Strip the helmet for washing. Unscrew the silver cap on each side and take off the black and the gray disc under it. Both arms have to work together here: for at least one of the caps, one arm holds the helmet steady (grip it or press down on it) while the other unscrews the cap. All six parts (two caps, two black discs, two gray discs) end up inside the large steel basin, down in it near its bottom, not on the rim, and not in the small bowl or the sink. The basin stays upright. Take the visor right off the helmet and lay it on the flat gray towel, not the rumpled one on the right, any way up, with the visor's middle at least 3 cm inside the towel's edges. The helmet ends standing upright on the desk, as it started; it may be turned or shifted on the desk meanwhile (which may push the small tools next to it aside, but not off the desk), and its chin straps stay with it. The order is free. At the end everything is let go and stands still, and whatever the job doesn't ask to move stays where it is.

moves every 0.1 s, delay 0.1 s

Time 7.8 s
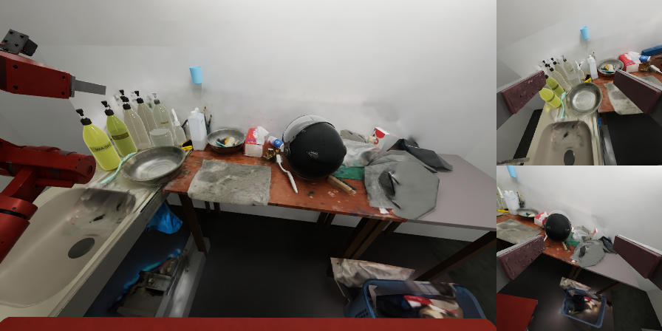C537 R621521284500535594596472510094e668540207 L406520355501537593594530487094e393548317 E500538

B519494505
B519494505
B519494505
B518494504
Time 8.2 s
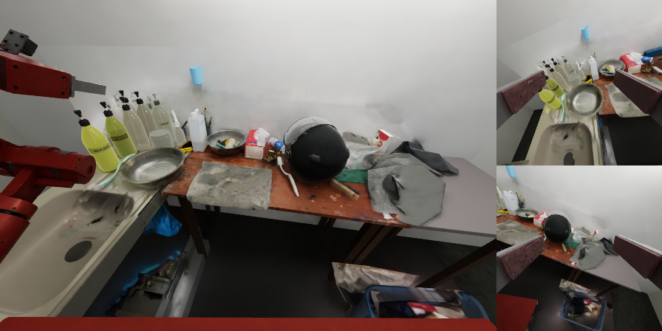C538 R622521283500535594596472510094e670540206 L407520354501537593594530487094e395548316 E500538

B518494504
B518494504
B518494505
B518494505
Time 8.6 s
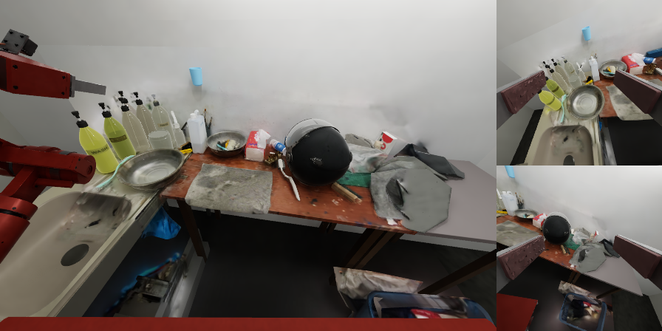C538 R617522280501535594596472509094e663541202 L402521354502537593594530486094e390549315 E500538

B518494505
B518494505
B518494504
B518494504
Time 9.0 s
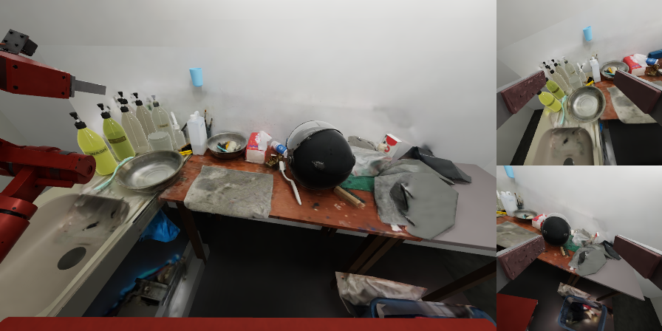C538 R620522283500535594596472510094e667540205 L405520355501537593594530487094e393549316 E500538

B518494504
B518494505
B518494505
B518494505
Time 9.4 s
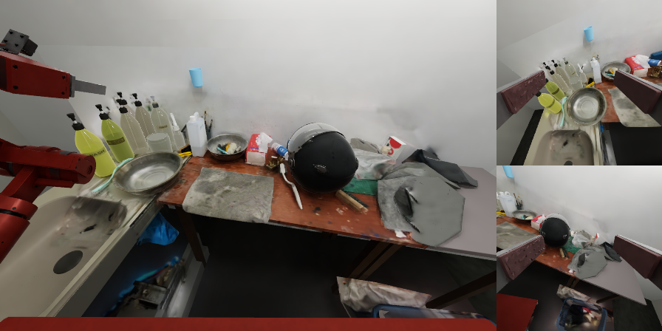C538 R620522283500535594595472511094e668540206 L405521354500537593594530488094e393549315 E500538

B518494505
B518494504
B518494504
B518494504
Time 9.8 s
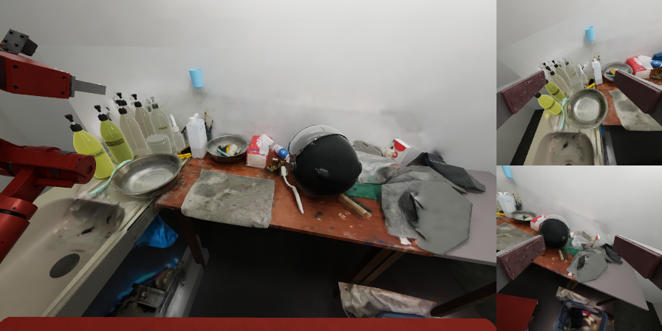C537 R621524281501535594596472510094e668542203 L406523354501537593594530487094e394551315 E500538

B518493505
B518493505
B518493505
B518494505
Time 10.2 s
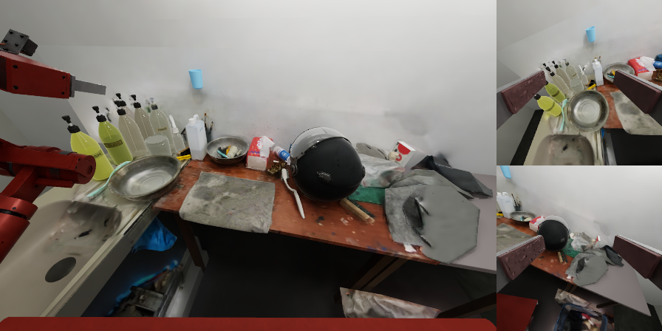C538 R620523285500535594596472511094e668542207 L405522355500537593594530488094e392550317 E500538

B519494504
B518494504
B518494504
B518494505
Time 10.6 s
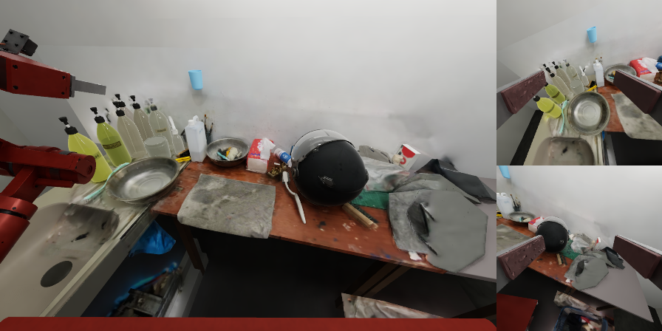C537 R622522284500535594596472510094e669541206 L406521355501537593594530487094e394549317 E500538

B518494505
B518494505
B518494505
B518494504
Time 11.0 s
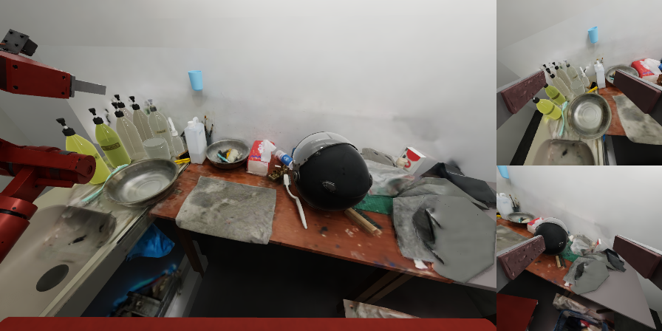C537 R620521284501535594596472509094e667539205 L406520358502537593594530486094e393548319 E500538

B518494504
B518494504
B518494505
B518494505
